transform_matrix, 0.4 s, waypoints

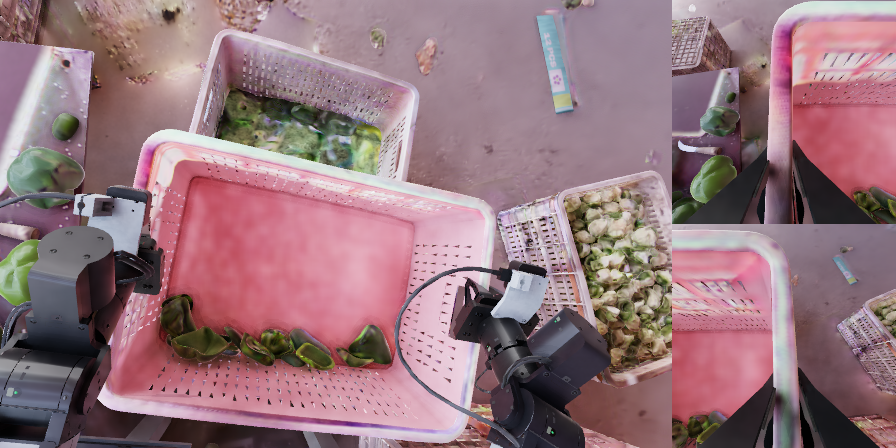R 370 -309 253, 68 -1 -73, -4 -100 -2, 16. L 378 192 264, 70 3 -71, 1 -100 -3, 17. Camera 302 32 850, 21 -17 -96, 13 -97 20
right matrix: 0.733 -0.039 0.679 0.370 -0.040 -0.999 -0.014 -0.309 0.679 -0.017 -0.734 0.253; gripper: 0.016
left matrix: 0.714 0.009 0.700 0.378 -0.016 -0.999 0.029 0.192 0.700 -0.032 -0.713 0.264; gripper: 0.017

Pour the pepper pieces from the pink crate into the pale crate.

right matrix: 0.803 -0.004 0.597 0.342 -0.018 -1.000 0.018 -0.306 0.596 -0.026 -0.802 0.232; gripper: 0.000
left matrix: 0.782 -0.004 0.623 0.355 0.004 -1.000 -0.012 0.187 0.623 0.012 -0.782 0.238; gripper: 0.000
